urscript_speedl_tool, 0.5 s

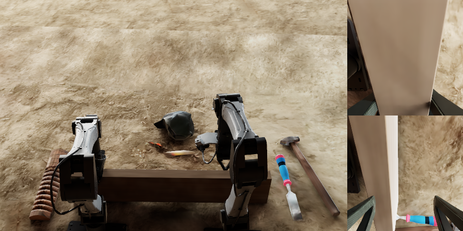R 174 1088 1040, 1 100 -3, -1 3 100, 80. L -270 1150 1006, -1 100 -2, 2 2 100, 40. Camera 1266, 0 65 76, 100 0 0

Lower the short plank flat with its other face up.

speedl(in_tool([-0.008, -0.033, 0.003, 0.01, 0.00, 0.00]), a=5) # right
rq_move(46) # right
speedl(in_tool([0.000, 0.000, 0.000, 0.00, 0.00, 0.00]), a=5) # left
rq_move(255) # left
